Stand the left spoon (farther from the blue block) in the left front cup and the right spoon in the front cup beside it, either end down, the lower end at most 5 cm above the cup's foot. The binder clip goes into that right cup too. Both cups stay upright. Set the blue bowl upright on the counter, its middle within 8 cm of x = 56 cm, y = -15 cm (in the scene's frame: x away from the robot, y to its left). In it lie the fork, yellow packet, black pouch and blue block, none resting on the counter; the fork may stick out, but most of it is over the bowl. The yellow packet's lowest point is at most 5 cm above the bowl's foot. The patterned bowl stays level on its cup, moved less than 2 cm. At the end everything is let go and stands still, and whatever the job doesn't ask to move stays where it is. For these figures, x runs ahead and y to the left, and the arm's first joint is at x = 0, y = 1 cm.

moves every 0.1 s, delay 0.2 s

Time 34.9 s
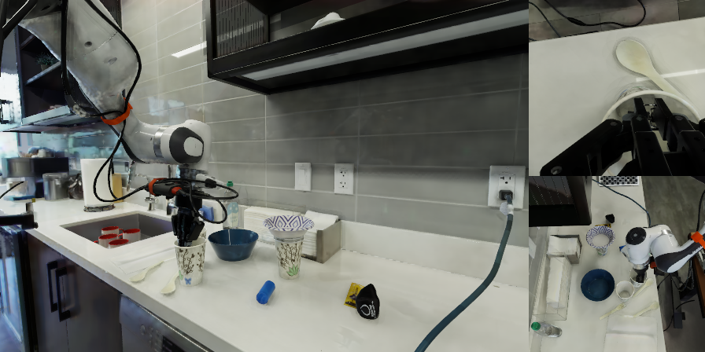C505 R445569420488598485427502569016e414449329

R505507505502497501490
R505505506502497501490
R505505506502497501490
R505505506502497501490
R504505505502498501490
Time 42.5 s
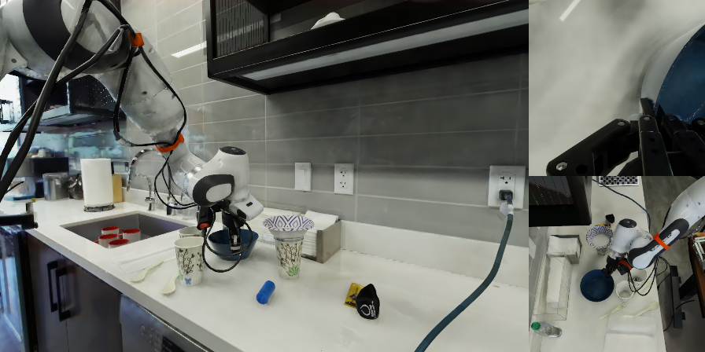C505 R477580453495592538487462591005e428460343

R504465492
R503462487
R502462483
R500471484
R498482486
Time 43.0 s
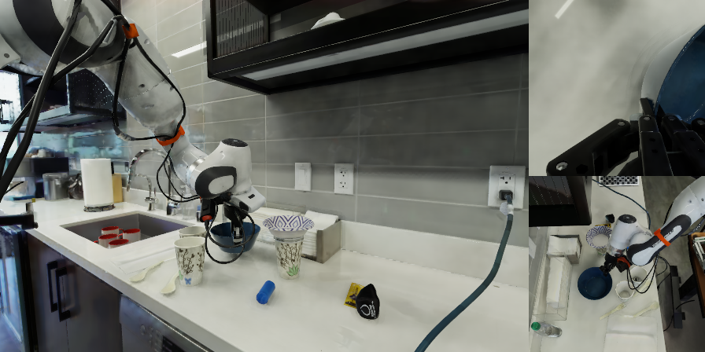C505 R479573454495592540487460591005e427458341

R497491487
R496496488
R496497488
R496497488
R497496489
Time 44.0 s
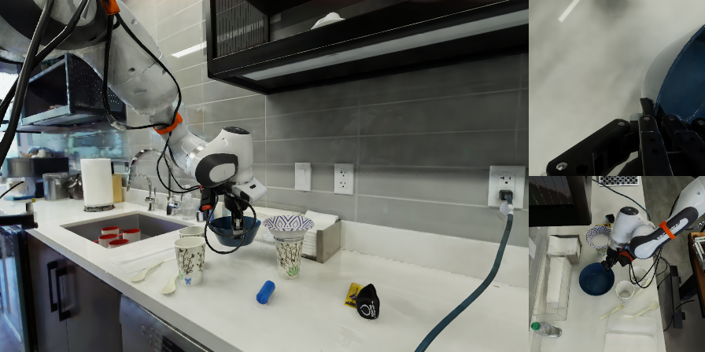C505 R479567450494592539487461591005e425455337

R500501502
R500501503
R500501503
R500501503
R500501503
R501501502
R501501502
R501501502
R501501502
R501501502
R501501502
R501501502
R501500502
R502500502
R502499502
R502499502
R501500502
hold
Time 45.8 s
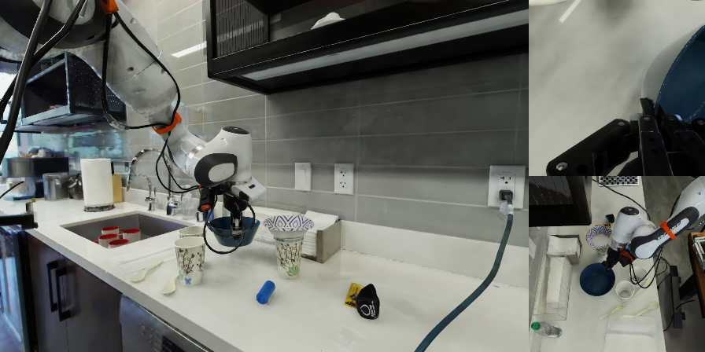C505 R478568450494592538487461591005e425455336

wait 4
R502489495
R503478489
R503460473
R500444455
R493438432
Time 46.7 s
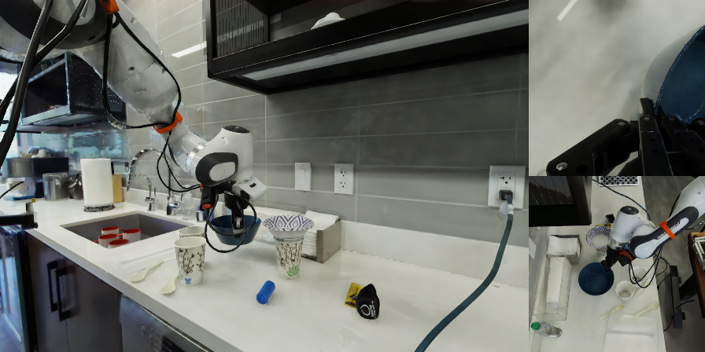C505 R479566450495592539487460591005e424454335

R486439414
R479453399
R474467392499497500496
R474484388499497500496
R476495388500497500496
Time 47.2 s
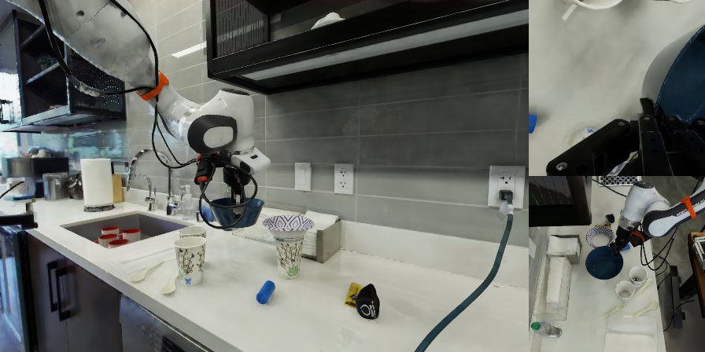C505 R481546431495592539489461591005e413447318

R485504390501497501496
R493510393501497501496
R507514399502497501496
R518517405502496501496
R532519415501496501496
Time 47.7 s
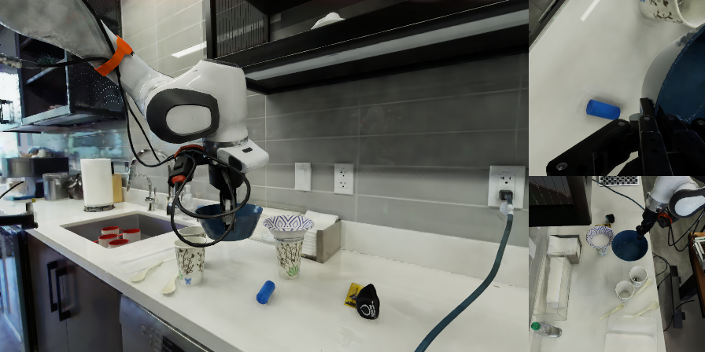C505 R481545394496593538490462592005e398444297

R542520423501496501496
R553522435501495501496
R561524443500495501496
R569531454500495502496
R574538462500495502496
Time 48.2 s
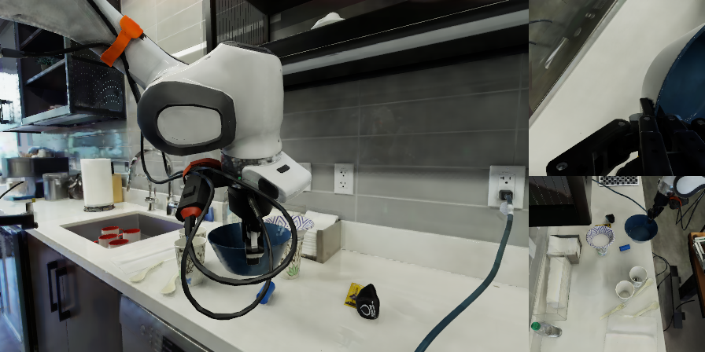C505 R497551364498592539490461591005e398445293

R565548474500495503496
R556556483500495503496
R537555492500495503496
R524549498501496502496
R514537501501497501496
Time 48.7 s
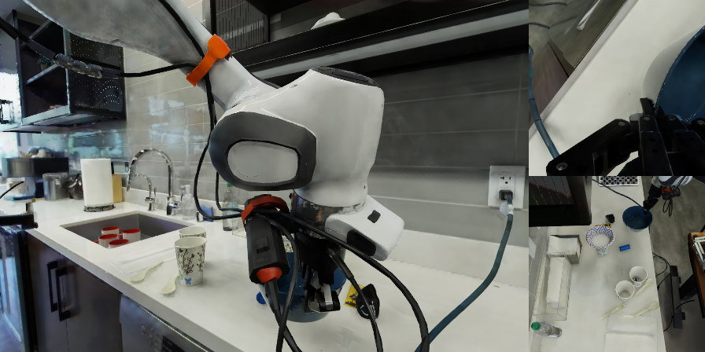C505 R520565350496592538490462592005e418446304

R508526501502497499496
R503515501503497499496
R500509501503498498496
R499504501503498498496
R499501501503498498496
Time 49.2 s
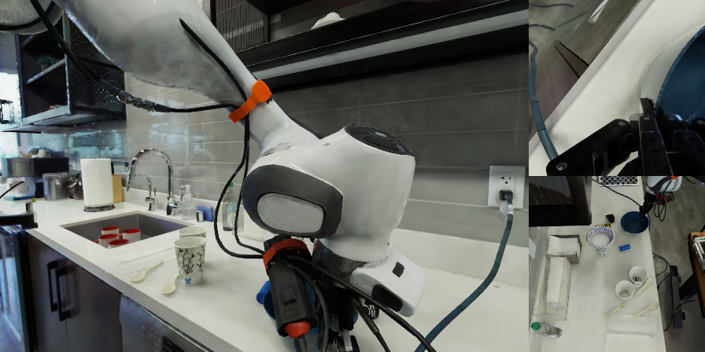C505 R524579349493593536489463592005e430450313

R498500501503498499496
R498500501503498499496
R498500501503498499496
R498499501503498499496
R498500500
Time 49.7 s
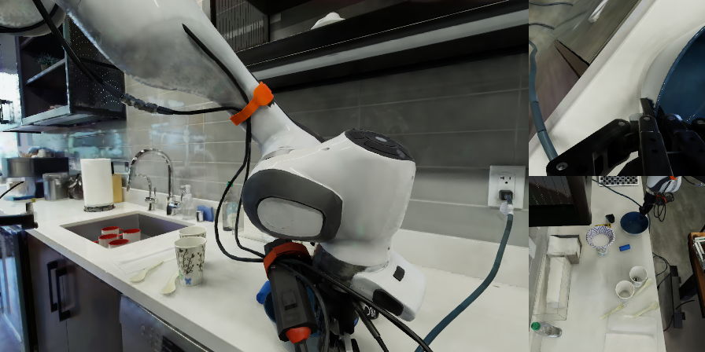C505 R524580349494593537489463592005e431451314

R497500499
R497500499
R497500499
R497499500
R498498500
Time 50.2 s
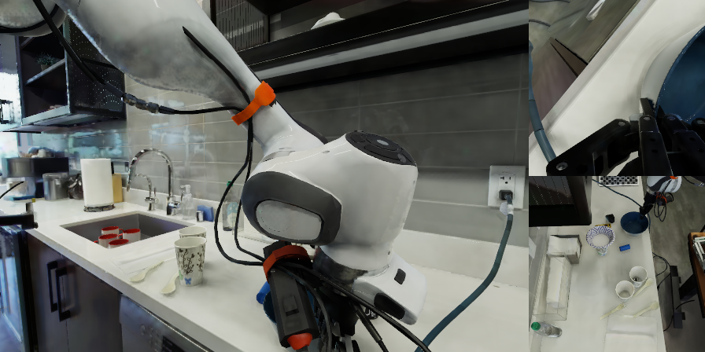C505 R524580349494592539487461591005e431451314

R498498500
R499498500
R499498500
R499498500
R499498500
R499498500
R499498500
R498498500
R498499500
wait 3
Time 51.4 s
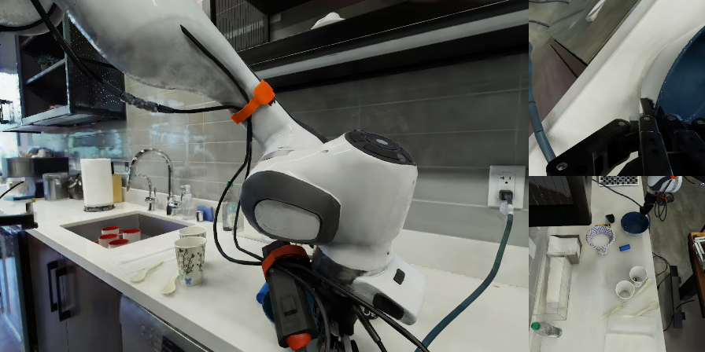C505 R524579349494592539487460591005e430450313

hold
R501500500499500500528
R501500500499500500528
R501500500499500500525
R500501500499500500516
R500501500499500500508
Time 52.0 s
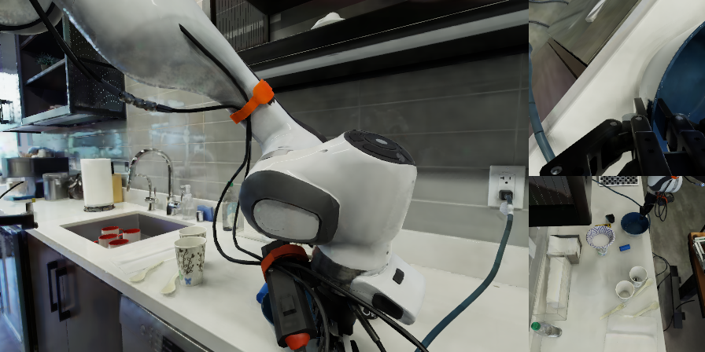C505 R523579349494592539487460591020e430450313

hold
hold
hold
hold
hold
hold
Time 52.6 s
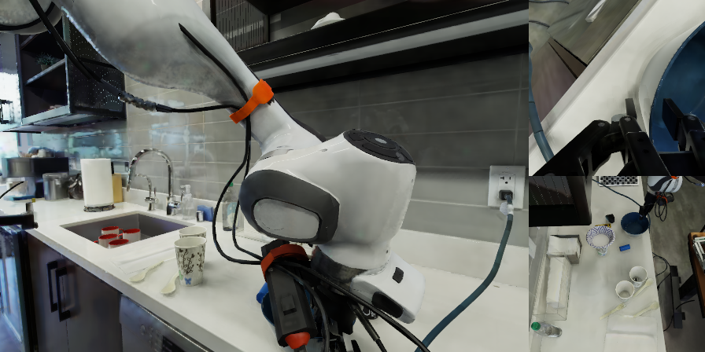C505 R523579349494592539486461591032e430450313

hold
R502490495
R503478490
R509467492498494498500
R514459496497488497500
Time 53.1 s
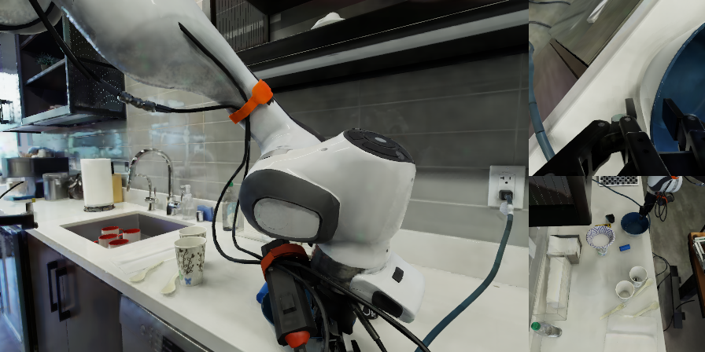C505 R523579349494592538487462591032e430450313

R527459518493477494506
R539463538489468492506
R543478563486463491512
R545493581485460491508
R542512591486462493514
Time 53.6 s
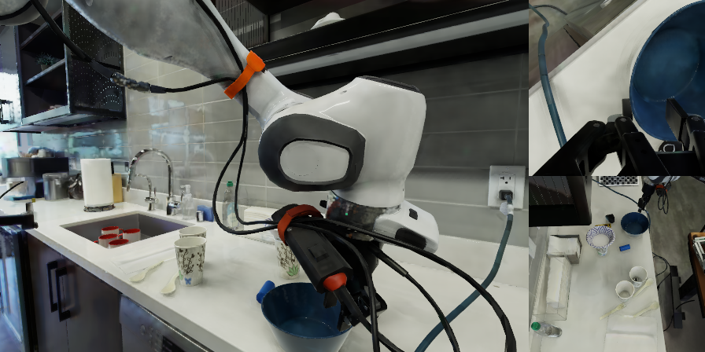C505 R530564351494596529465471589039e428450313

R541523593486465494508
R541528592488468495511
R541528591489471495505
R546527585490474496506
R551526578491476497500
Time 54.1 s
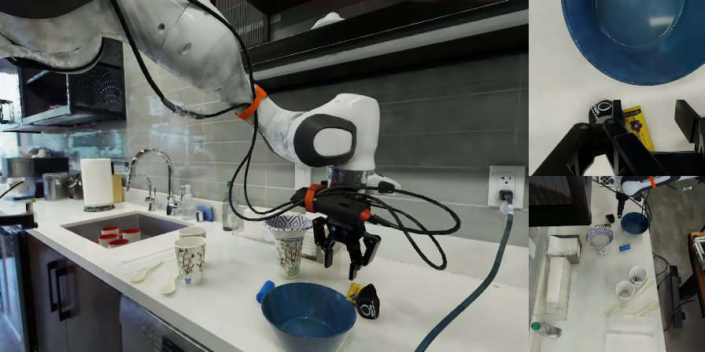C505 R541564384497599510429491570057e439459330

R551534556494482499500
R548544537496486500500
R537547518498491501500
R527545508499493501500
R517535504501495502500
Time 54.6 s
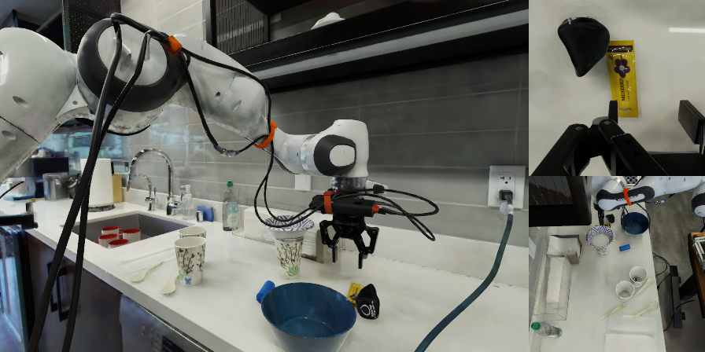C505 R553573407501600500416501555060e451478346

R511525505502495502500
R508515506502495502500
R507510507503496501500
R506508506503496501500
R505508505503496502500
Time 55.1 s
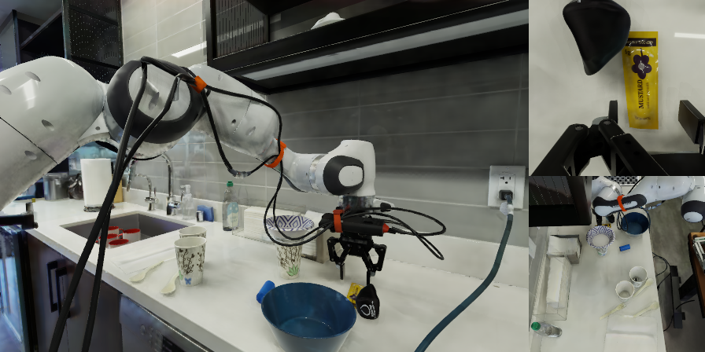C505 R558583407501600497415502553060e456487349

R504508505503496502500
R504508504503496502500
R504508503502497502500
R503506503
R501503503
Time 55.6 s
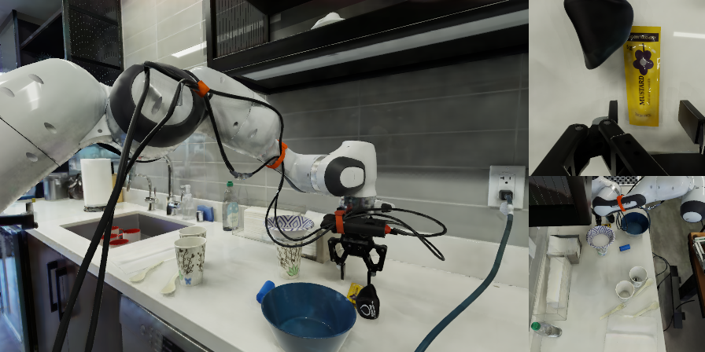C505 R559584408501600498414501551060e457488349

R498500503
R497498502
R497497501
R497498500
R498499499
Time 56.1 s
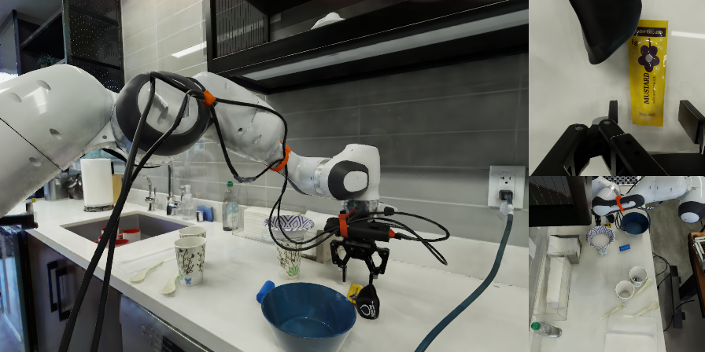C505 R560585408500600500413500550060e459490349

R498500498
R498500498
R499500498
R499500498
R499500498
R499500498
R499500498
R499500499
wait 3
R499504498500499499500
R500509497500497499500
R501511499
R504511501
R505509502501499499492
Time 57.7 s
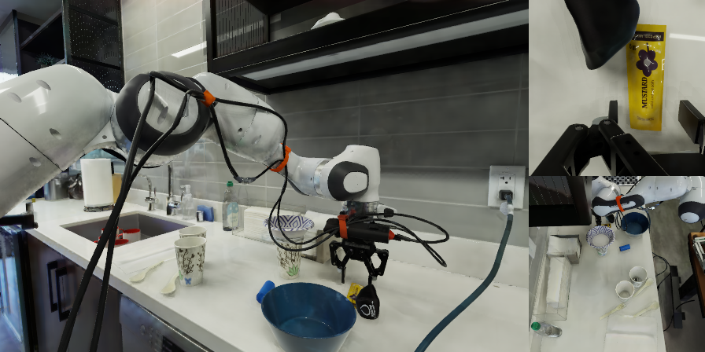C505 R559587408499600499413499549060e459490349

R505509503501499498492
R506510504501499498494
R506511504
R506510505
R506510505
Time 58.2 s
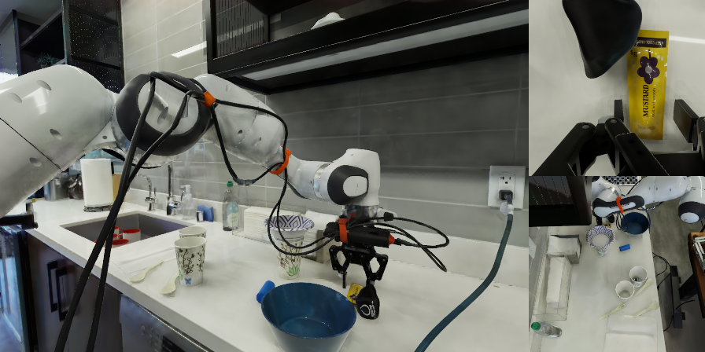C505 R558589407498600499413499549052e459491349

R506509505
R506509505
R506509505
R506509505
R506510505501499498487
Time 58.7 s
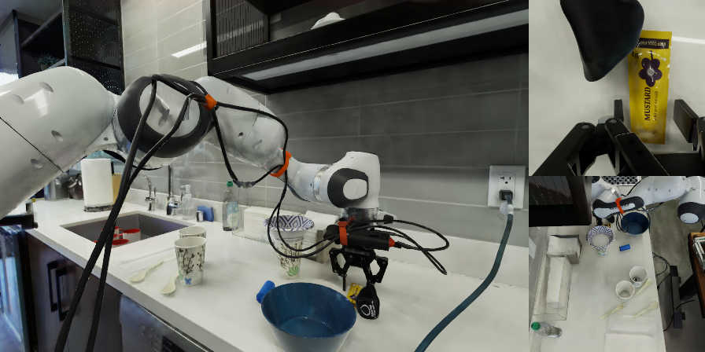C505 R558590407498600498413499549052e459491349

R506510505501499498487
R505511505501499499481
R502512506501499499490
R502512506501499500462
R501513506501499500468
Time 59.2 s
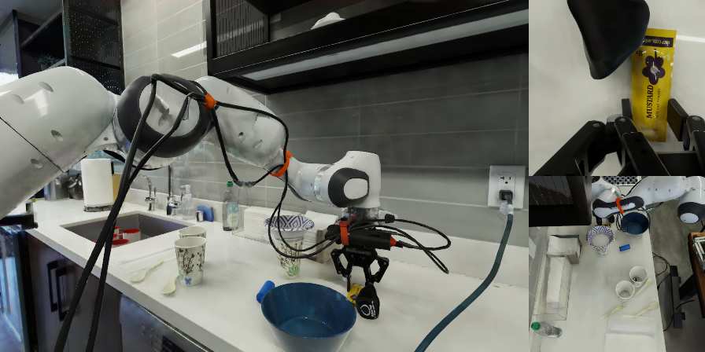C505 R559590407499600499413500549035e459491349

R498504509501499500469
R495494511501499500469
R488486516
R482478518
R479474516
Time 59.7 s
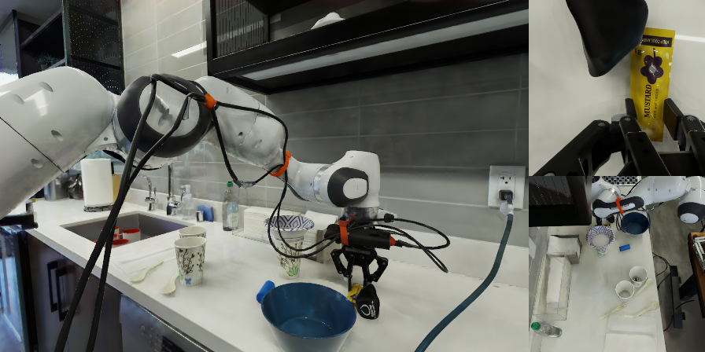C505 R559589408500600499413500548032e459491349

R478474512
R484481506
R490489501
R494496498
R497499497
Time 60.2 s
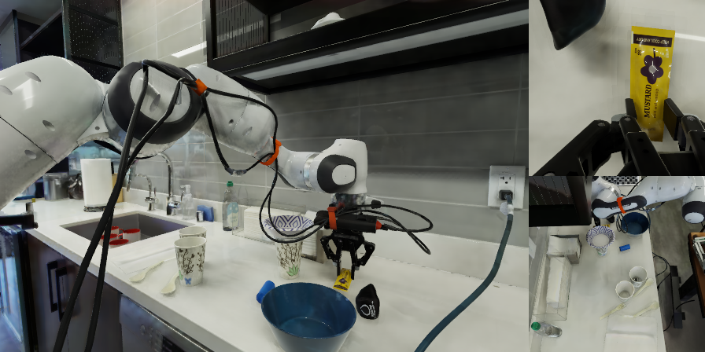C505 R553582414500600500411500546032e455486350

R498500498
hold
R500498500
R500498500
hold
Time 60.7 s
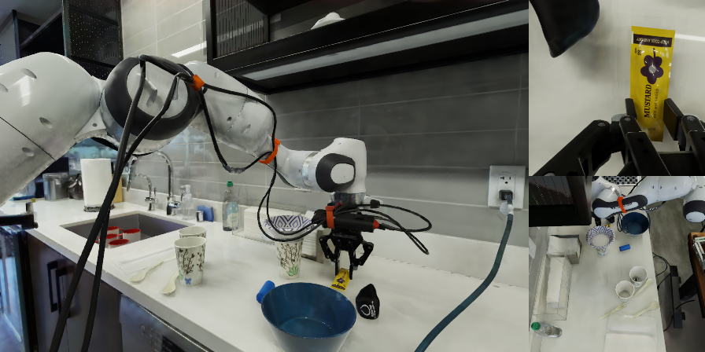C505 R552582413499600500412499548032e455485349

hold
hold
hold
hold
hold
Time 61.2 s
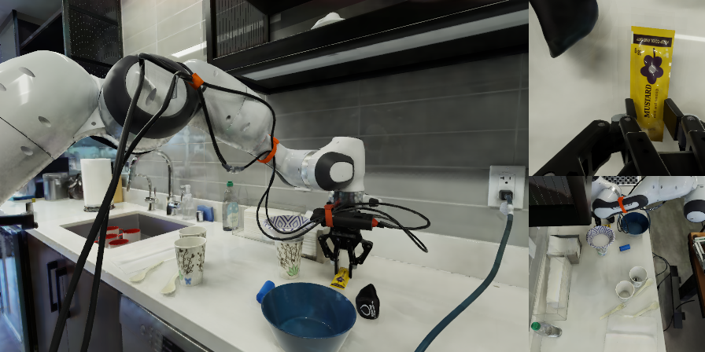C505 R552581413499600499412500548032e454484349

R503488497
R504476494
R503456479
R500441465
R488438445
R476441431
R456462423500498502490
R441481421500497502490
